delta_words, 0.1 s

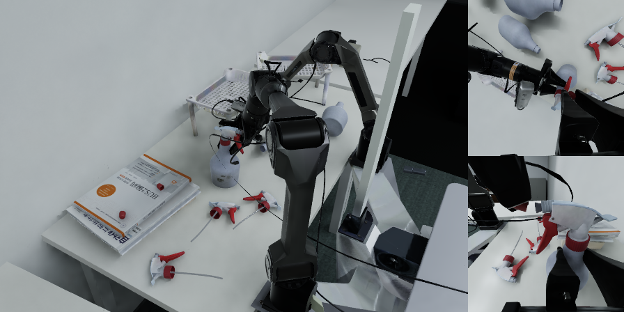R -22 714 952, -56 28 -78, -82 -2 57, 35. L 38 627 908, -14 88 45, -24 41 -88, 15. Camera 834, 0 62 79, 100 0 0

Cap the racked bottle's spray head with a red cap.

R right 1 down 2 near 1 tipright 1 close 15 L left 6 up 1 away 5 tipleft 1 close 8
